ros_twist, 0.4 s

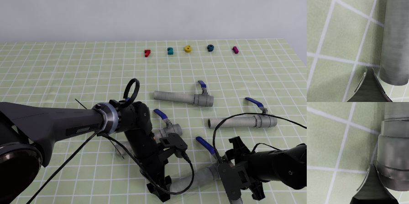R 219 -158 24, 37 21 -90, 86 29 42, 43. L 166 26 27, -44 -27 -86, -82 -27 51, 46. Camera 32 38 551, 62 0 -78, -2 -100 -2

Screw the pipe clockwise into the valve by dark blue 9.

right_twist: {linear: {x: 0.000, y: 0.000, z: 0.000}, angular: {x: 0.00, y: 0.00, z: 0.00}}
right_gripper: {position: 0.030}
left_twist: {linear: {x: 0.000, y: 0.000, z: -0.003}, angular: {x: -0.03, y: 0.09, z: 0.01}}
left_gripper: {position: 0.041}
